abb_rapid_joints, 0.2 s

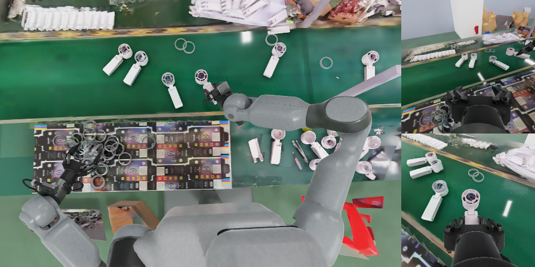R joints 20 59 -92 94 110 -10 32, 554 -12 65, 50 30 -81, 52 -85 0, 36. L joints 97 -68 -89 -115 -6 29 71, 294 457 213, 75 -29 -59, -37 -93 -1, 89. Camera 199 36 1237, 13 0 -99, -5 -100 0
T_ROB_R: MoveAbsJ [20.5,59.3,-92.0,93.6,110.2,-10.5,31.7], vmax, fine, tool0;
T_ROB_R: g_MoveTo 35.9;
T_ROB_L: MoveAbsJ [97.4,-67.8,-88.7,-114.7,-6.0,28.7,71.1], vmax, fine, tool0;
T_ROB_L: g_MoveTo 89.4;

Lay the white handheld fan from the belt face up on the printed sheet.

T_ROB_R: MoveAbsJ [20.3,58.5,-92.5,97.5,109.5,-9.8,33.7], vmax, fine, tool0;
T_ROB_R: g_MoveTo 15.1;
